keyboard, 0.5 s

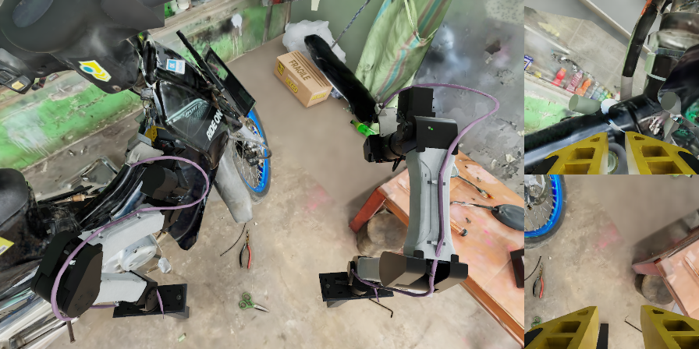R 287 604 434, -2 88 48, 100 -3 8, 27. L -307 581 496, -44 -24 87, 79 -56 25, 11. Camera 908, -2 85 52, 100 2 0

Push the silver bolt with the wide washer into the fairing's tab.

L> d2 f5 w6 x1
